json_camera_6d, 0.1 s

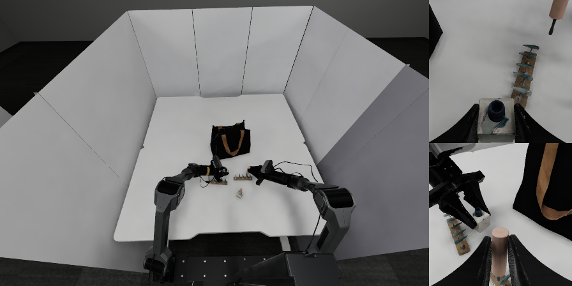R 197 144 924, -80 -17 58, 53 -66 54, 13. L 66 169 1010, 82 13 56, 30 74 -60, 27. Camera 963, -2 -63 -78
{"right": {"position": [0.197, 0.144, 0.924], "rotation": [-0.286, -0.735, -0.614, 0.530, -0.656, 0.538], "gripper": 0.013}, "left": {"position": [0.066, 0.169, 1.010], "rotation": [0.494, -0.661, -0.565, 0.301, 0.739, -0.602], "gripper": 0.027}}

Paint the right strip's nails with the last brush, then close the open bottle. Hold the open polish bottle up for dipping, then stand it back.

{"right": {"position": [0.234, 0.177, 0.947], "rotation": [-0.282, -0.731, -0.621, 0.526, -0.659, 0.537], "gripper": 0.000}, "left": {"position": [0.066, 0.169, 1.010], "rotation": [0.494, -0.661, -0.565, 0.300, 0.740, -0.602], "gripper": 0.000}}
